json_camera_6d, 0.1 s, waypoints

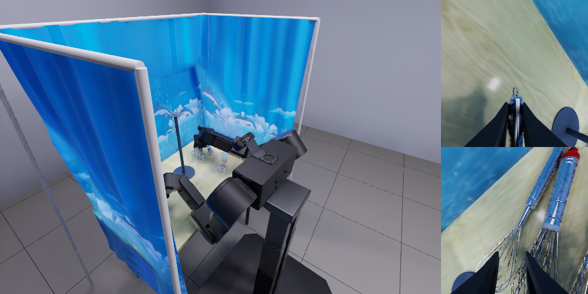R -157 -1 1410, -48 51 72, 86 10 50, 30. L -316 222 1071, -52 41 75, -8 -90 43, 16. Base. Camera 871, 0 -83 -56
{"right": {"position": [-0.157, -0.001, 1.410], "rotation": [-0.181, -0.857, 0.482, 0.860, 0.100, 0.500], "gripper": 0.030}, "left": {"position": [-0.316, 0.222, 1.071], "rotation": [-0.851, -0.168, -0.497, -0.076, -0.898, 0.433], "gripper": 0.016}, "base": [0.000, 0.000, 0.000]}

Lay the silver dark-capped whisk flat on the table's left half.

{"right": {"position": [-0.161, -0.008, 1.420], "rotation": [-0.143, -0.860, 0.490, 0.888, 0.107, 0.447], "gripper": 0.031}, "left": {"position": [-0.336, 0.261, 1.051], "rotation": [-0.835, -0.116, -0.538, -0.147, -0.895, 0.420], "gripper": 0.001}, "base": [0.000, 0.000, -0.002]}
